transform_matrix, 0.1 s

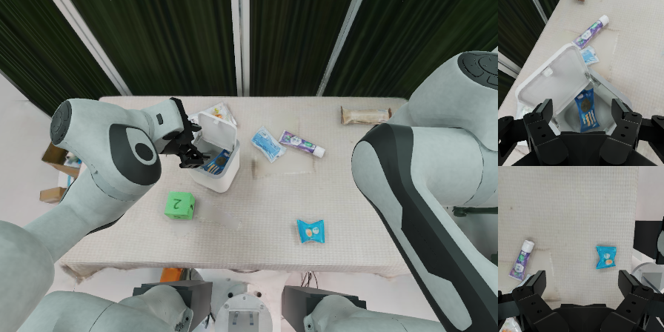R 337 -249 308, 1 -1 -100, -100 -3 -1, 85. L 419 144 254, 35 -47 -81, -90 -40 -15, 70. Camera 111 9 863, 38 1 -93, 5 -100 1
right matrix: 0.029 -1.000 0.012 0.337 -1.000 -0.029 -0.008 -0.249 0.009 -0.011 -1.000 0.308; gripper: 0.085
left matrix: 0.254 -0.903 0.346 0.419 -0.787 -0.401 -0.469 0.144 0.562 -0.153 -0.813 0.254; gripper: 0.070

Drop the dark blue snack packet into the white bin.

left matrix: 0.283 -0.922 0.266 0.413 -0.857 -0.367 -0.361 0.154 0.430 -0.126 -0.894 0.297
